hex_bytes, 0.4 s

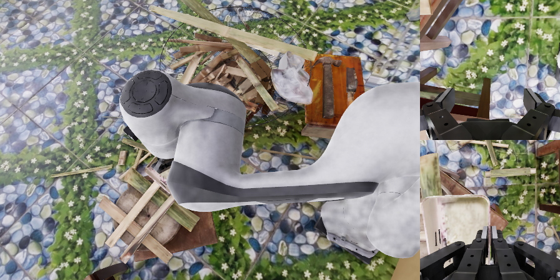R -92 594 199, -1 100 7, 64 -4 77, 3. L -127 669 -169, 1 100 -3, 79 -2 -61, 85. Camera 987, -2 92 38, 100 2 0

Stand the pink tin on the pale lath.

7B453C87A82C80B790FFF800800800800800800003
